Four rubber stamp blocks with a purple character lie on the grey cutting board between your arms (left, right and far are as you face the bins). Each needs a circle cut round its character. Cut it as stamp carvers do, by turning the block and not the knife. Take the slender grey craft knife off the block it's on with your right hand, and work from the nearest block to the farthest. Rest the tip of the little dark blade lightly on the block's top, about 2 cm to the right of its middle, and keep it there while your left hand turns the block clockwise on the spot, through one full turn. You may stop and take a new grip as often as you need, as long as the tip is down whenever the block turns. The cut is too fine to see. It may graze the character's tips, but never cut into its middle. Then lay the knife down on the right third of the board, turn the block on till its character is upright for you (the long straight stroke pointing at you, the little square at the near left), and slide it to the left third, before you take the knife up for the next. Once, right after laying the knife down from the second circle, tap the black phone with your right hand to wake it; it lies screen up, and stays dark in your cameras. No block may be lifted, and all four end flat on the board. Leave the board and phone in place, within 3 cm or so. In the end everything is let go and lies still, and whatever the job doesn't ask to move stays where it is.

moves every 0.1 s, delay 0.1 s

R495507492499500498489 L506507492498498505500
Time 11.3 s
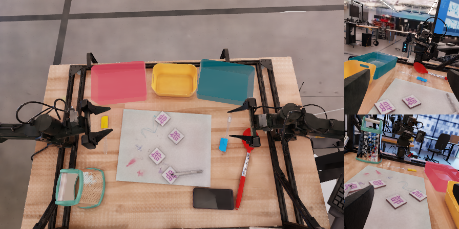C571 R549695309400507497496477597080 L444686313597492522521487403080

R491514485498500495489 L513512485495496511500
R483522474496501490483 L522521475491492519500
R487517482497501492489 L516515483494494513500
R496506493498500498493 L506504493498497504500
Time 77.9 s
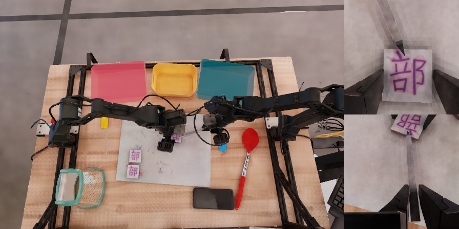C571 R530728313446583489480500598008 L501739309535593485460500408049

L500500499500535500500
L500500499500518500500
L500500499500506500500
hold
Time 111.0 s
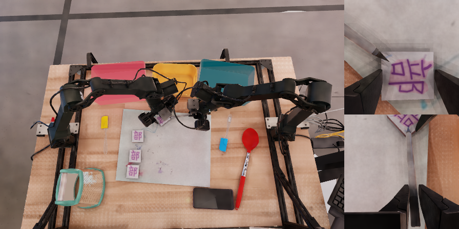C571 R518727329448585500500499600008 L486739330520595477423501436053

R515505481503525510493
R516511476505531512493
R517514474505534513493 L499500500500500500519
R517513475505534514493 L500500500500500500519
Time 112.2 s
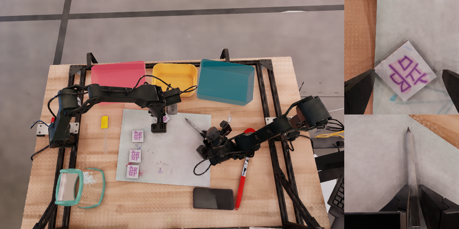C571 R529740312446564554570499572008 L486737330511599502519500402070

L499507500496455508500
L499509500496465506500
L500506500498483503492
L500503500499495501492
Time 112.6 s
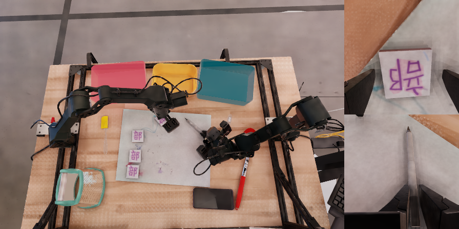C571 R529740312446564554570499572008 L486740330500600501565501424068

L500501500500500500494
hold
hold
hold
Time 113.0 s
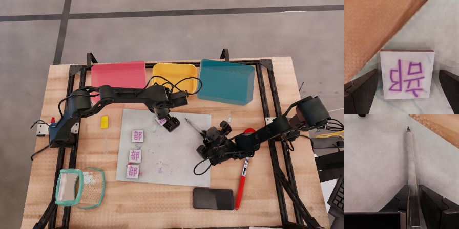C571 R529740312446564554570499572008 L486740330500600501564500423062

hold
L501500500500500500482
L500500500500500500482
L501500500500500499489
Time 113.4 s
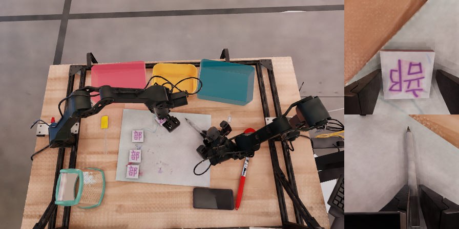C571 R529740312446564554570499572008 L486740330500600501564501423049

hold
hold
hold
L500500500500500500506
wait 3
R500501500500500500514
R500501500500500500510
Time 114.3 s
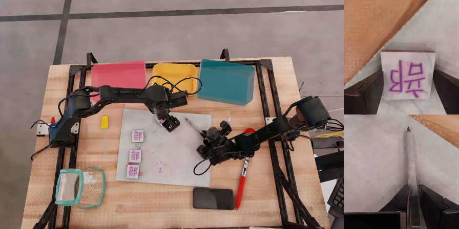C571 R530740312446564554570499572009 L486740330501600501564500423049

R500501500500500500507
hold
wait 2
R500499499500500500507
R500497499500500500507
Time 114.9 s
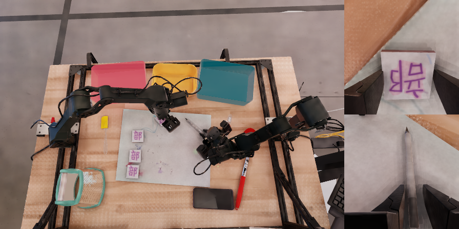C571 R530740313446564555570498571019 L486740330501600501564500423049

R501490498502500503505 L500500500500512501500
R501483496505500506500 L499500500501524501500
R502483496508500509500 L500499500501540500500
R502486496510500510500 L500499500501549500500
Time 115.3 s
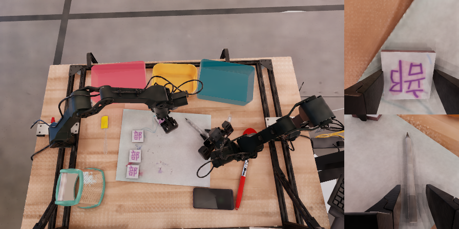C571 R531736311442558558569497572023 L486740330501600501539500408049

R501493498506501506500 L500500500501553501500
R499496499502501503500 L500500500501553501500
R499498500 L501499500501553500500
L501499500501553500500
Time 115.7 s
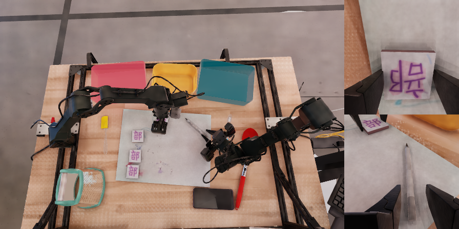C571 R531734311439551561570498572023 L486740330501600500466500406049

L500500499501554500500
L500499500501553500500
L500499500502553500500
L500499500502553501500
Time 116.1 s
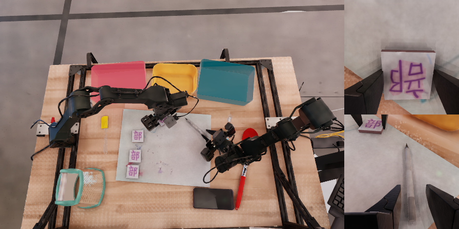C571 R531734311439551561570498572023 L486740330501600499411501454049

L500499500501544501500
L500499500501534500500
L499500500500517500514
L497501499500506500500
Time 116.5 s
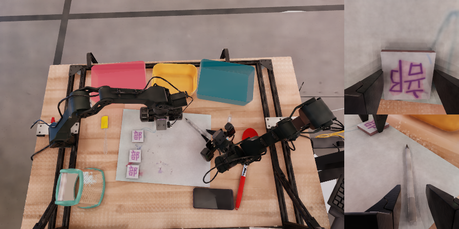C571 R531734311439551561570498572023 L485740330501600499400501502052

L487500500500500500496
L477500500500500500488
L465501501500500500492
L457501501
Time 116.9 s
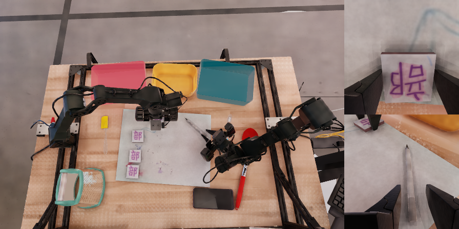C571 R531734311439551561570498571023 L477740330501600499400501501050

L456502500
L459502500
L471501500
L480501500
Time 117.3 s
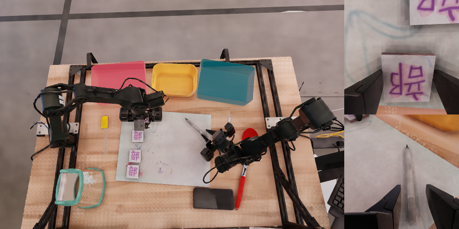C571 R531734311439551561570498571023 L462740330501600499400501501050

L491500500500500500515
L497500500500500500515
L500500500500500500509
hold
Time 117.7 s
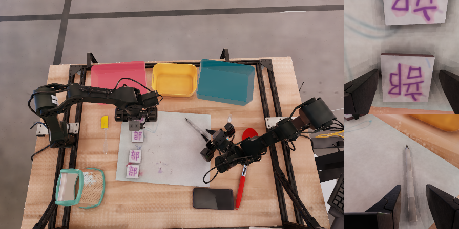C571 R531734311439551561570498571023 L459740329501600499400501501064

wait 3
L500494500
L500488499
L500482500
L500480500
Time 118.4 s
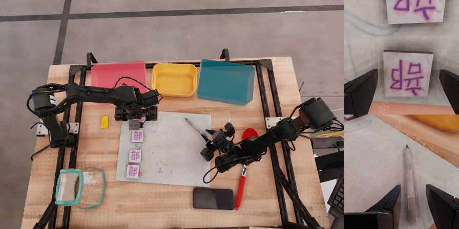C571 R531734311439551561570498571023 L459736329501600499400501501064

L500487500
L501496500
hold
hold
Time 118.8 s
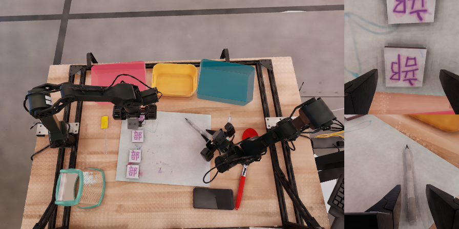C571 R531734311439551561570498571023 L459733329501600499400501501064

hold
R501493500 L499492500
R503486500 L499485499
R504473500 L500473500
R506465500 L499465500
R506469500 L500468500
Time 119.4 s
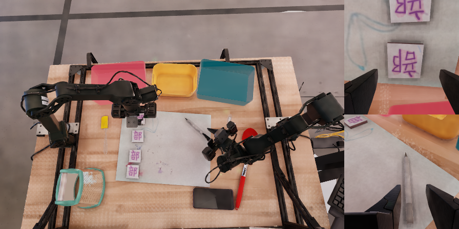C571 R533724311439551561570498572023 L459724329501600499400501501064

R504478500 L499478499
R502489499 L500490500
R500496499 L500496500
hold
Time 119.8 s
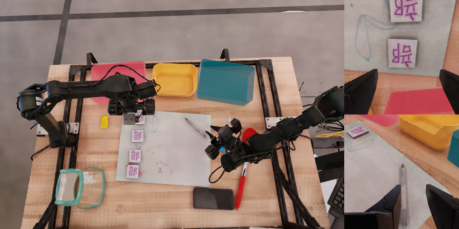C571 R534719311439551561570498572023 L459718329501600499400501501064

hold
hold
hold
hold
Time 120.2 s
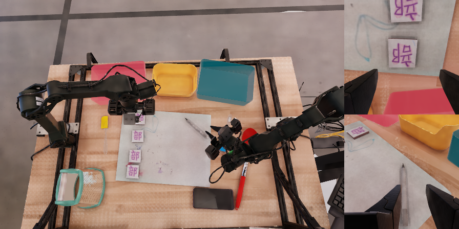C571 R534719311439551561570498571023 L459718329501600499400501501064

hold
hold
hold
hold
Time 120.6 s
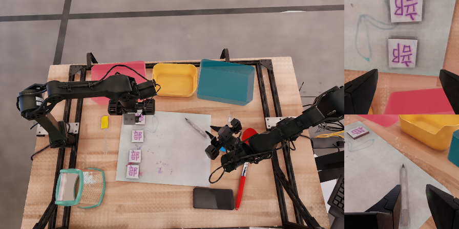C571 R534719311439551561570498571023 L459718329501600499400501501064

hold
hold
hold
hold
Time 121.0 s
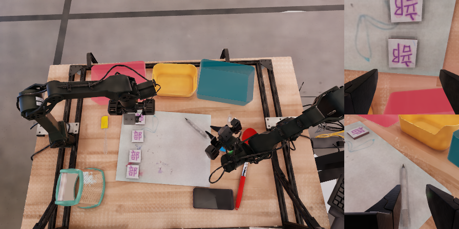C571 R534719311439550561570498571023 L459718329501600499400501501064

done
